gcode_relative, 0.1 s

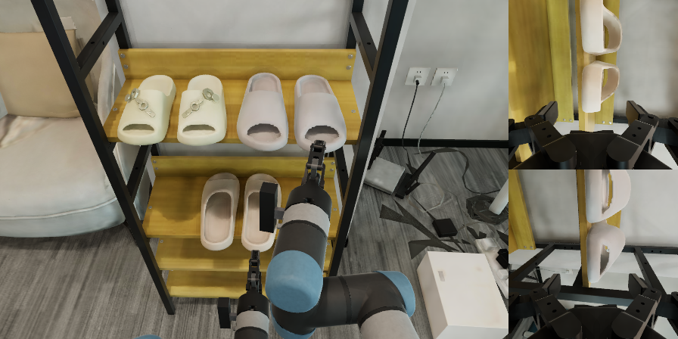R 673 -106 874, 97 -21 -14, 15 0 99, 85. L 662 15 508, 99 -2 -14, 14 1 99, 85. Camera 151 -9 1401, 69 3 -72, 4 -100 -1

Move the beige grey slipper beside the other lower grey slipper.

T1 G91 G1 X-1.1 Y0.2 Z0.1 A0.0 B0.0 C0.0 S84.8
T2 G91 G1 X-1.4 Y0.0 Z-0.2 A0.0 B0.0 C0.0 S84.8
